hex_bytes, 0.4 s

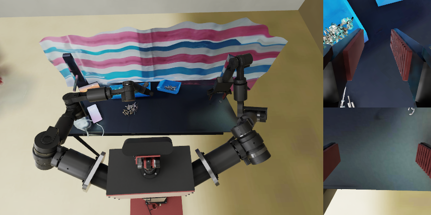R 373 1145 652, 1 100 -1, 100 0 5, 86. L -74 1195 728, 28 88 38, 86 -5 -51, 33. Camera 1288, 1 89 45, 100 -1 0

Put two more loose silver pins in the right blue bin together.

80080080080080080000037C56F6997CD6B498C9AC
